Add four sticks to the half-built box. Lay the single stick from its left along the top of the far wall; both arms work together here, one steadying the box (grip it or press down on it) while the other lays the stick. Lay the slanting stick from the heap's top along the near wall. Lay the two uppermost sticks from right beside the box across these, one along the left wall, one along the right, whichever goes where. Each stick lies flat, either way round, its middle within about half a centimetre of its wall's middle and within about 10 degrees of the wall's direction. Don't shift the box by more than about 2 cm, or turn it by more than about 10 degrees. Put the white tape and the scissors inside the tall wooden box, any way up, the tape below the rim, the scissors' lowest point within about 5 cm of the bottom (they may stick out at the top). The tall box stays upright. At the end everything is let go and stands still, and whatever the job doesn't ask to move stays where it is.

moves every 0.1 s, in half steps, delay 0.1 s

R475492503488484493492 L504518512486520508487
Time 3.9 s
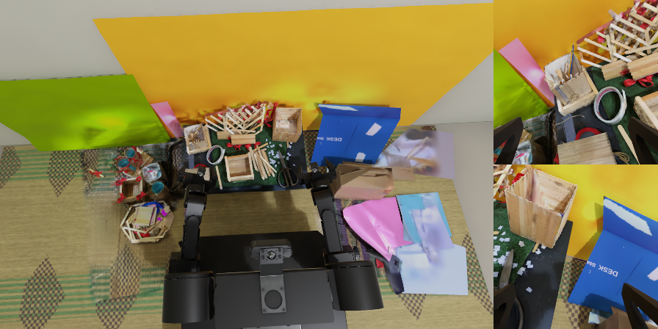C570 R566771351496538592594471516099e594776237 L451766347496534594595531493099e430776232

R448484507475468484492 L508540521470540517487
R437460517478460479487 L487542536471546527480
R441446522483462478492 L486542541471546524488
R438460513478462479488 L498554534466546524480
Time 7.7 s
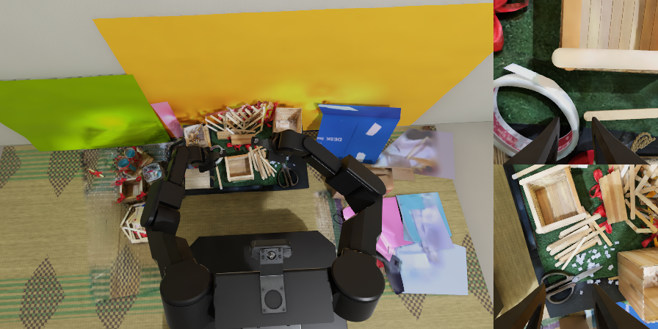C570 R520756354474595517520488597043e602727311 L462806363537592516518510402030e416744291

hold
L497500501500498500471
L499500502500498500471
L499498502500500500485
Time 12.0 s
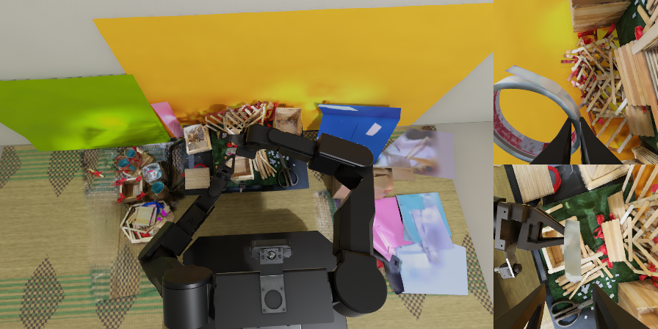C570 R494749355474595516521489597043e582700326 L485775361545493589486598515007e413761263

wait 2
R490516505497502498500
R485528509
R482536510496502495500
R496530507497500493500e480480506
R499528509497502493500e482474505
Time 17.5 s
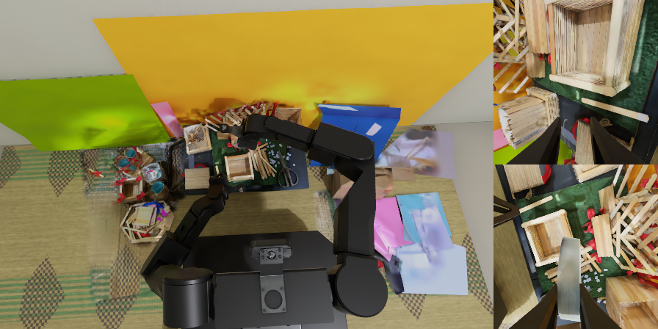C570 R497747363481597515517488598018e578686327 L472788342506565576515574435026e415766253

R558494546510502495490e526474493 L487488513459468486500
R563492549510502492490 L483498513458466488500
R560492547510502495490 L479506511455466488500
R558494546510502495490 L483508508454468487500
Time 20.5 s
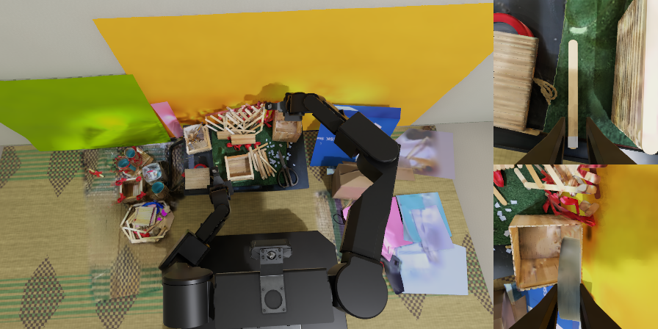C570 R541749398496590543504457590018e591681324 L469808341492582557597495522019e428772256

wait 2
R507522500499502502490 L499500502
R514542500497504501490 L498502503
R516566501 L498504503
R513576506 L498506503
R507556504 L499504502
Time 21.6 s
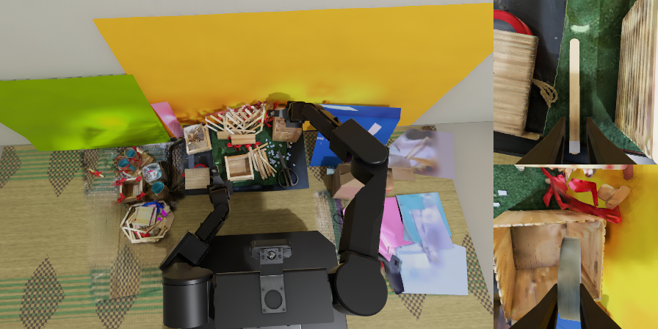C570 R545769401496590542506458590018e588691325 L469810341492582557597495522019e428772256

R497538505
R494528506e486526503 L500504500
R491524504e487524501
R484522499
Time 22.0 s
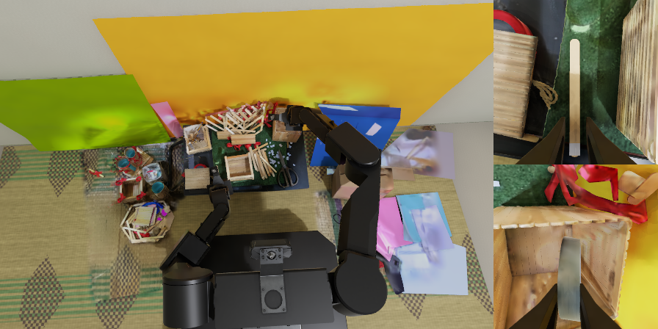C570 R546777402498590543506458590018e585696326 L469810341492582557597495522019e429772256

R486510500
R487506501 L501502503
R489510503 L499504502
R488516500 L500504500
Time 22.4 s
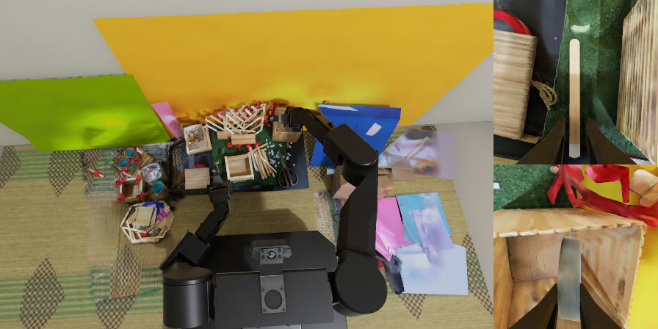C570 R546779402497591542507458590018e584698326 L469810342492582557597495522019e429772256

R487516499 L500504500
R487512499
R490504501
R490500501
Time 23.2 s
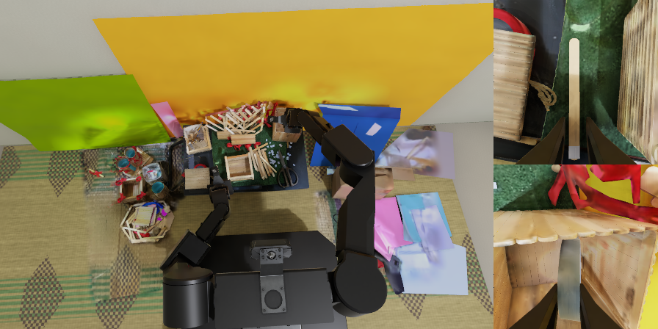C570 R545782402497591542507458591018e582700326 L469811342492582557597495522019e429772256

R496500500
hold
hold
R500498500500498500518 L500500500500500500489
R500498500500498500518 L500500500500500500489
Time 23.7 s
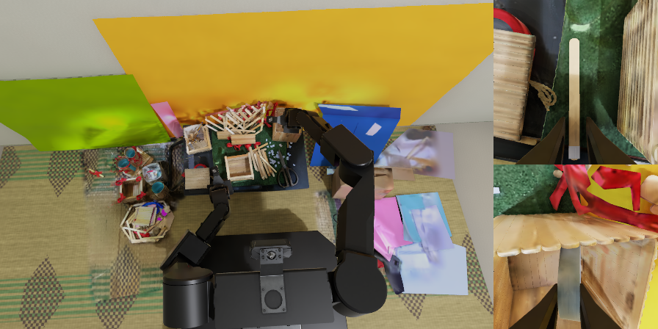C570 R544782402496591542506458591019e582700326 L469811342492582557597494522016e429772256

R500498500500500500516 L497500501500500500495
hold
hold
hold
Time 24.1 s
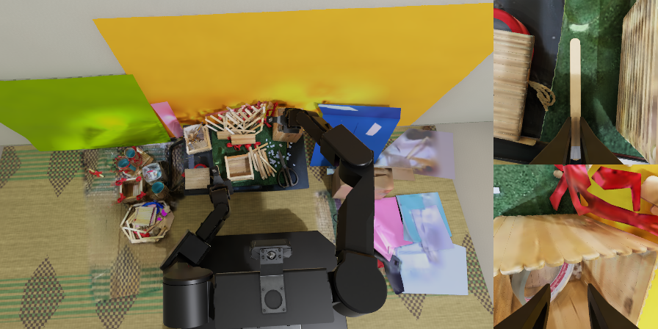C570 R544782402496591542506458591034e582700326 L469811342492582557597494522007e429772256

hold
hold
hold
hold
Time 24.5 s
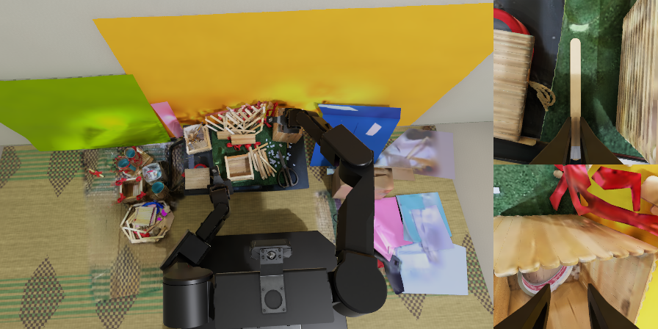C570 R544782402496591542506458591034e582699326 L469811342492582557597494522007e429772256

hold
R499470497 L499486497
R500442493 L499470494
R489424488 L500436493
R500410496 L500408493
R491438477500498507500 L507394504509512501500
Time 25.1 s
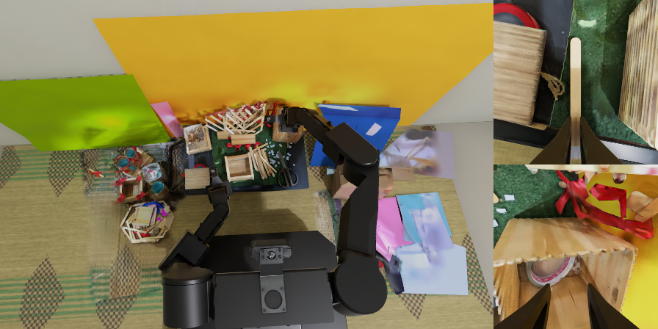C570 R543774400497591541505459591034e585696326 L468807339491584553597495524008e427771256

R472470459495494511500 L513394513509520501500
R474488462495492508500 L507426511510516504500
R471502460495492508500 L510456518510524504500
R469510452494494510500 L518482516504536505500
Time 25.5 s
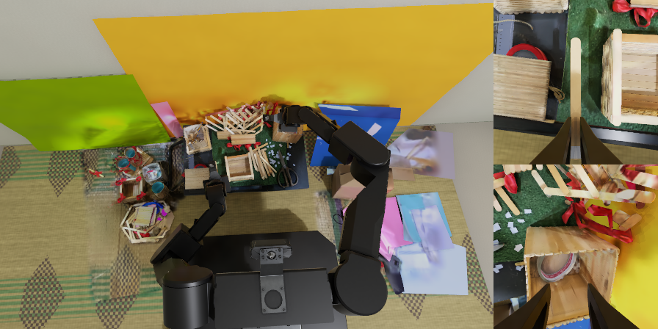C570 R537766394491592539503461592034e590692324 L469792340496583556599495515008e421767261

R462518441490492512500e528532489 L509482523505538508500
R461524435489490514500e525538490 L505478529505538508500
R457524437489492514500 L506482528505538508500
R461518438490492512500 L507486526505538508500
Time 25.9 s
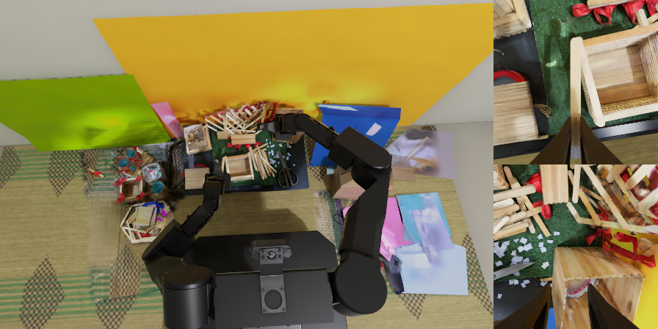C570 R529769384482593533501467594034e593697323 L473790344510582557599497486008e415762264

R459514441491492514500 L502492523501536510500
R460518439491492514500 L500492526503536511500
R463520439490492512504 L502490530504536509500
R461520438490492512504 L500494526501534510500
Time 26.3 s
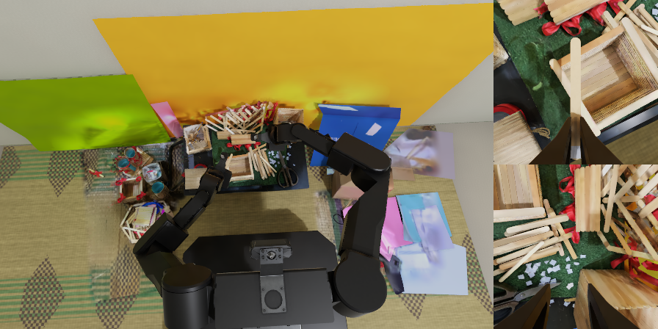C570 R520772373473593527497472596034e594701322 L476788348523582553591501459008e409755269

R460516439490492512500 L500496526501536510500
R460516437490492512500 L500494526502536508500
R457516440491492514500e504540490 L496494528503534511500
R454516438489490514500e501542491 L497496527503534511500
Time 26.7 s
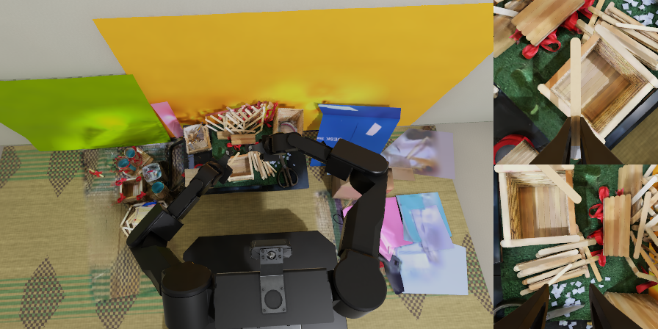C570 R512775362465592519494477597037e595706322 L478786352534582546576506435008e406748276

R452518437489490514500 L502496527502536508500e500468538
R453516440493490512500 L499498528501534510500
R445514437491488514500 L500498531499532509500
R441516432491488514500 L505494529500536507500
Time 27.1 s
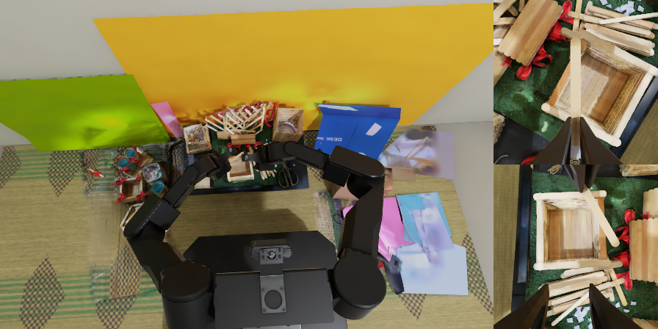C570 R505779351457589511491483598037e594712320 L479785356541584537555510417008e406742283

R454532450493492512500 L511492531502536508500
R465544462495492508500 L513496527500534507500
R483558482496496502500 L515500528500536507500
R496558500 L511502528502532508500
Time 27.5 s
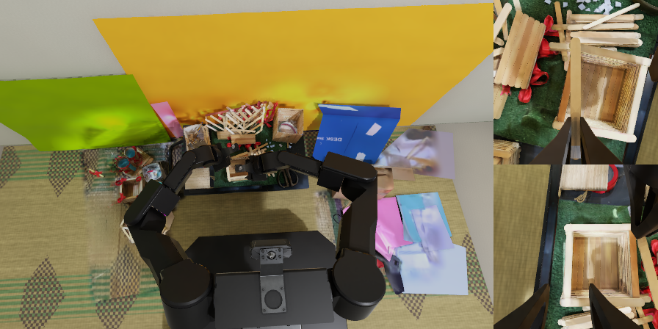C570 R496785342449586505486486598037e591718320 L481784360547585525530512405008e408734292

R506546506 L504502524502518508500
R506536506e493524493 L503514514501510506500
R501528503e493522493 L505528508500510504500
R494524501 L506532506498508503500
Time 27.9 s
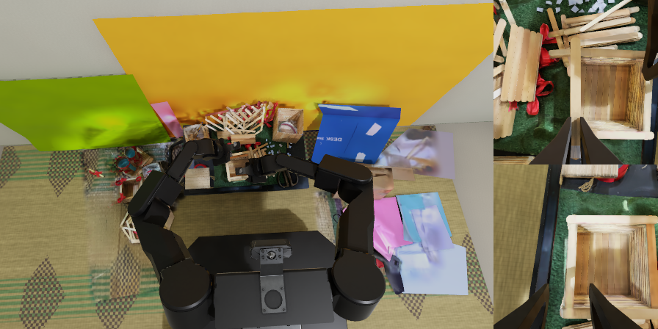C570 R497793343450587505485486598037e589722319 L482785364548586520517513402008e412730298

R495518504 L508522510500506504500
R497512505 L505512508502504504500
R499518502 L505508508
R498520499 L505508503
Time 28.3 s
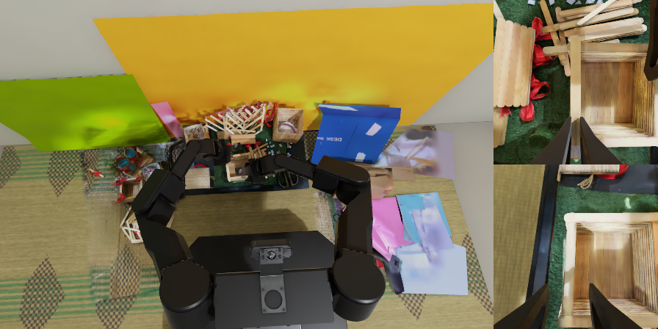C570 R497795344450586505486486598037e588724319 L482789365548586519515513402008e415730300

R498522499 L506510502
R498522499 L507510500
R500518500 L507508500
R499512497 L506506499
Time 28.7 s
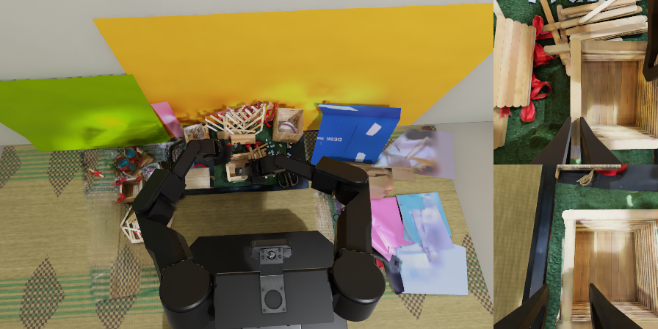C570 R497797344449586505486486598037e587725318 L482790366548586519515513402008e415730300

R499508497 L506504499
R499508497 L507504497
R499508497 L507504497
R499508497 L506502499
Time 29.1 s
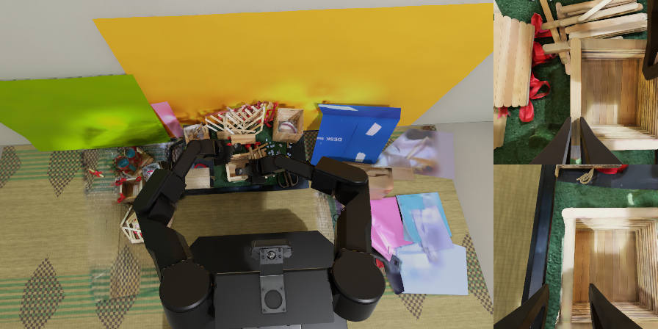C570 R497798344449586505486486598037e587725318 L482791366547586519514513402008e415731300

R498506496 L504498500
hold
hold
hold
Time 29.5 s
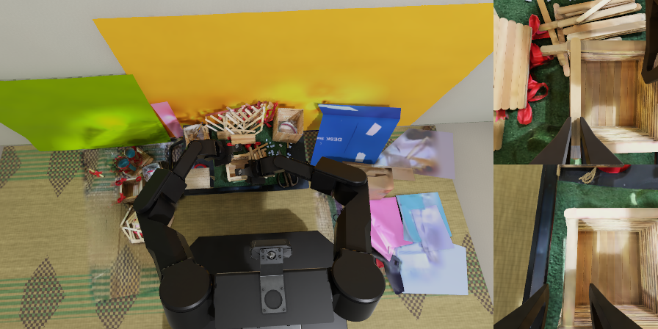C570 R496799344450586505486487598037e587726318 L483791365547586518514513402008e416731300

hold
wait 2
R501500498500500500470
R500500500500500500470
R500500500500500500482
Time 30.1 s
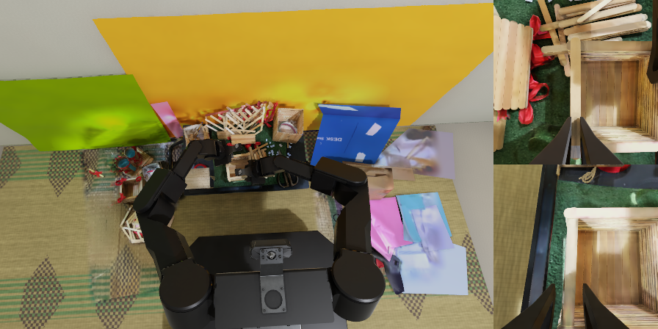C570 R496799344450586505486487598017e587726318 L483791366547586519514514402008e416730300

hold
hold
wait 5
L499506502500500504500
L497514501499498509500
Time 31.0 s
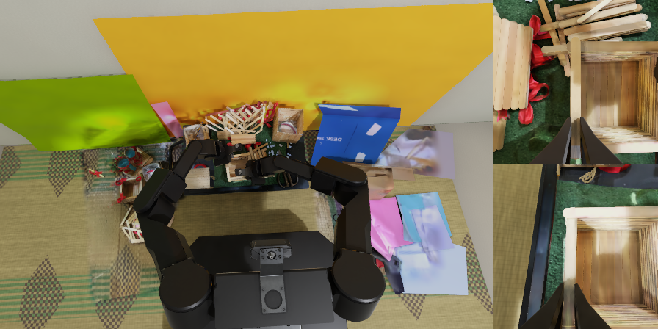C570 R496799344450586505486487598009e587726318 L483791366546587518513514402008e416730301

L499516502499498509500
L498512499
L496508500
L493506500
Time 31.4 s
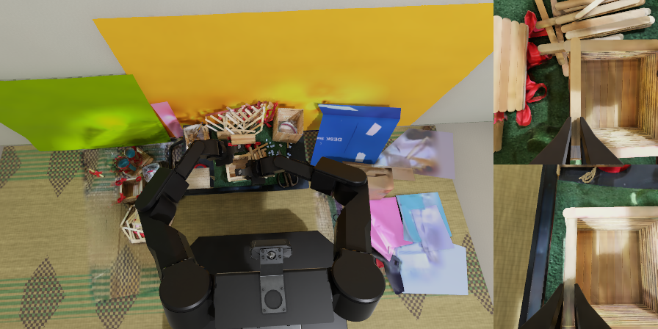C570 R496799344450586505486487598009e587726318 L483793365543588518513514402008e417731301

L493506500
L494506501
L493506500
L496504500
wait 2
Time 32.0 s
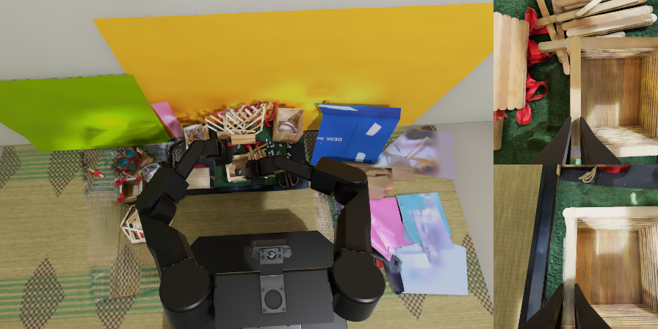C570 R496799344450586505486487598009e587726318 L483793366543589518513514402008e417731301

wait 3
L498502499500500500512
L498502499500500500512
L498500499500500500508
hold
hold
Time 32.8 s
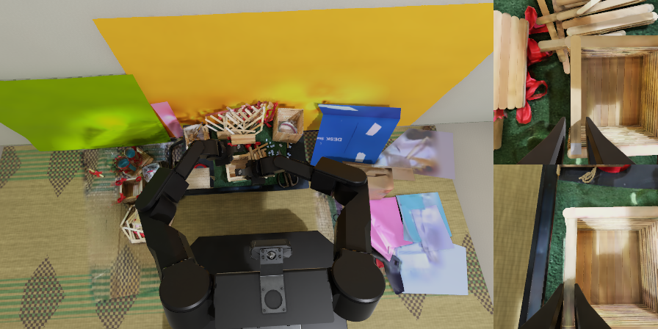C570 R496799344450586505486487598009e587726318 L483793366542589518513514402019e417731301

hold
L501492498
L501484498
L503466495
L502452494
L490448496501494498500
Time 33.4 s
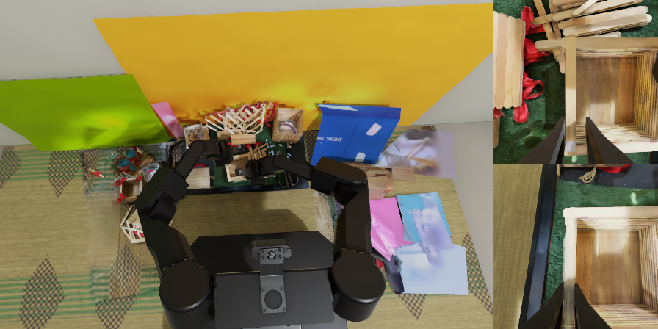C570 R496799344450586505486487598009e587726318 L483792364541590516513512402019e416730301

L480444502502484497500
R500500500500500500514 L476454501502482497500
R500500500500500500514 L476472492500482496500
R501500498500500500529 L479482492499480494500
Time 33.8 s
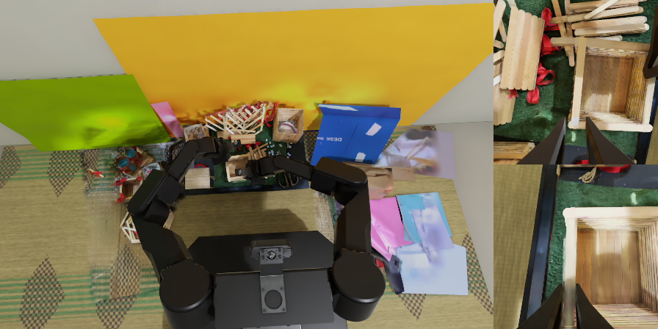C570 R496799344450586505486487598016e587726318 L479783365539589521524512404019e411729298

R500500500500500500521 L482492484496480495500
R499480502500500500512 L479494484496480495500
R498462506 L480488487497482493500
R501440503499504502500 L477488488496482495500
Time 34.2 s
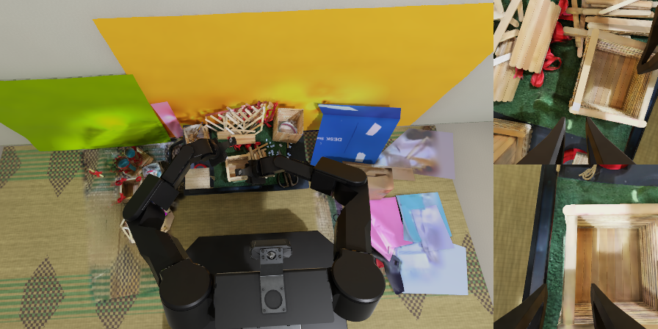C570 R497799343451587504486487598040e587725318 L475781363538589525539509408019e407731294

R503422502499508502500 L475488487498480496500
R522442509498520499500 L477488488498480496500
R544476516494532494500 L479490484496480495500
R552498511491536492495 L480488487496480495500
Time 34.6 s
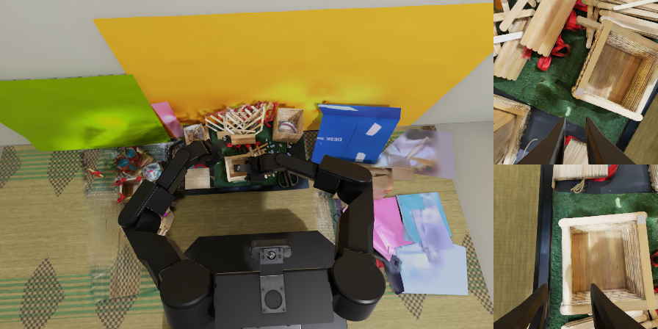C570 R498789344453588508496489599040e590723318 L470780362535589528553506415019e404732289

R550502508490536494495 L479488484496482495500
R547506501489534495493e535524475 L477488488498480496500
R547504504490534494500e532524475 L477488488498480496500
R548502507490536494495 L478488486496482495500
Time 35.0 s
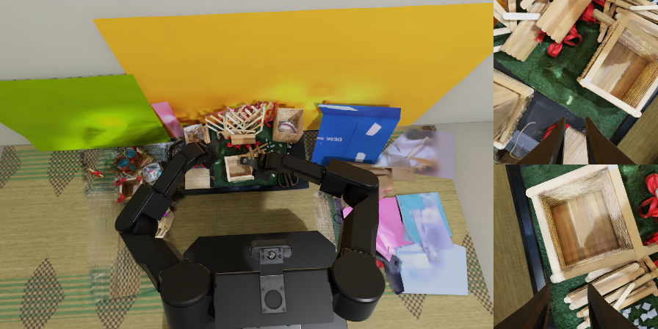C570 R507790348462592513521494598033e596725315 L465778361532590531566502425019e401734285

R548500507490534494500 L478488486496480495500
R548502507490534494495 L477488488498480496500
R550504508491536492500 L478488486498482496500
R549504505491536492500 L478488486498480496500
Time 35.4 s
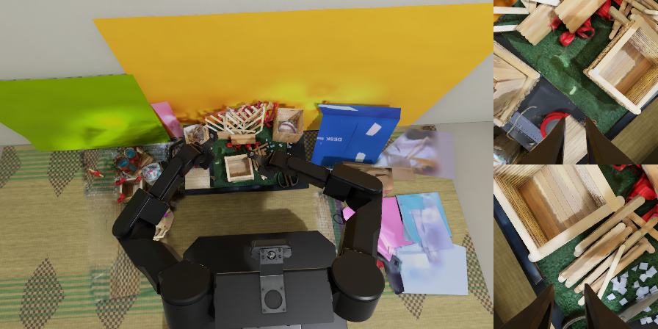C570 R516791350472595516545498589027e600728312 L461777360529590532576499435019e399735282

R546502503490534494500 L477488488498480496500
R546506505490534494494 L478488486496480495500
R549512509490536494494 L478488486496480495500
R536526506493524496500 L481488488498486496500
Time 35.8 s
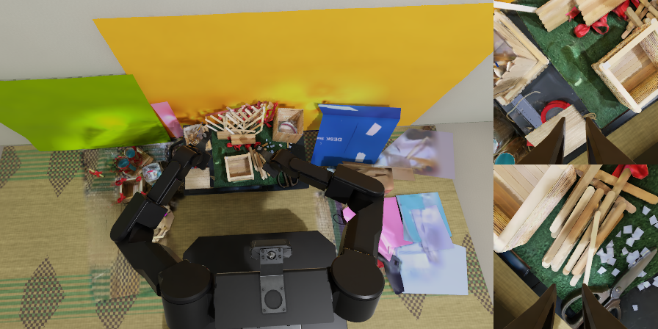C570 R524792352482597517566499575021e601729310 L456775358525591534586495448019e398736279

R525534506495512497500 L488492490499490497500
R521536504497508498500 L490494494499492497500e485486493
R515528507498506499500 L491494492499494497500e486484496
R511524502 L486496491499496502500
